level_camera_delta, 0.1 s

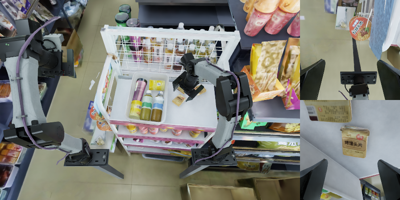R 163 830 489, -4 99 10, 70 10 -71, 86. L -366 567 431, 0 88 48, 100 1 -1, 87. Camera 898, -1 88 48, 100 2 0

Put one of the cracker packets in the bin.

R496513500496498502501 L500500500
